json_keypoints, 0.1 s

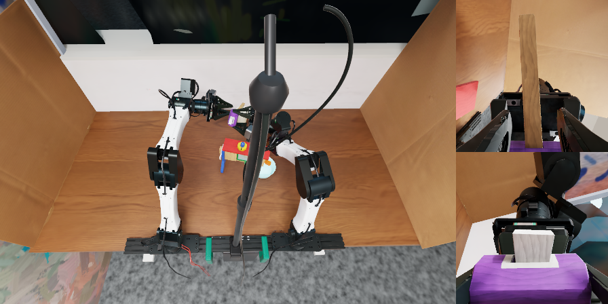R 409 0 332, 17 98 15, 17 -17 97, 64. L 462 18 328, 7 -97 -21, 19 -20 96, 30. Camera -184 42 995, 55 -2 -84, -2 -100 1
{"right": {"points": [389.4, -117.2, 314.4, 402.0, 7.2, 291.2, 416.6, -7.4, 372.5]}, "left": {"points": [454.2, 135.3, 353.4, 467.2, 13.4, 352.0, 457.8, 23.4, 303.4]}}

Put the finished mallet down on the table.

{"right": {"points": [389.5, -117.2, 314.4, 403.3, 5.9, 298.3, 415.3, -6.1, 365.5]}, "left": {"points": [455.7, 133.0, 349.3, 465.5, 10.7, 351.0, 455.9, 20.0, 301.4]}}
